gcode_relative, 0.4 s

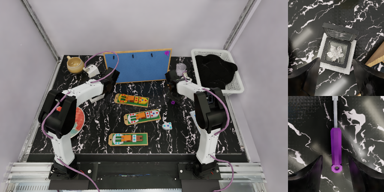R 406 -232 19, 39 -30 -87, -61 -79 0, 45. L 432 240 99, 56 65 -52, 75 -67 -2, 60. Camera -124 -21 889, 54 -2 -84, 0 -100 2

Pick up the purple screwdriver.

T1 G91 G1 X0.0 Y0.0 Z0.0 A0.0 B0.0 C0.0 S5.4
T2 G91 G1 X0.0 Y0.0 Z0.0 A0.0 B0.0 C0.0 S59.8
